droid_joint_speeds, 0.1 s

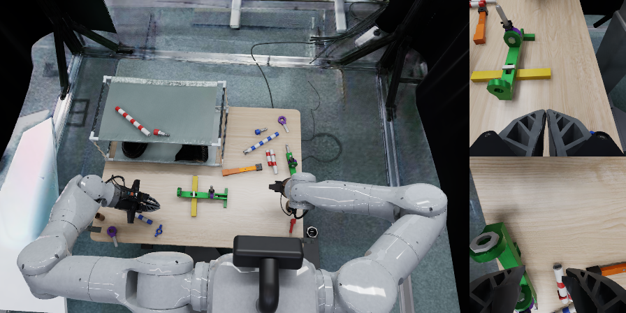R joints -16 -44 -24 -114 -50 -1 55, 377 -113 92, 36 7 -93, 1 100 8, 41. L joints 71 -9 -34 -78 -33 -30 -63, 269 346 104, 0 -71 -71, -100 0 0, 0. Camera -23 53 1304, 38 2 -92, 5 -100 0

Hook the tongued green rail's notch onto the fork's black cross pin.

[0.06, 0.02, -0.13, 0.18, -0.37, -0.23, -0.27, 0.47, 0.00, 0.00, 0.00, 0.00, 0.00, 0.00, 0.00, 1.00]
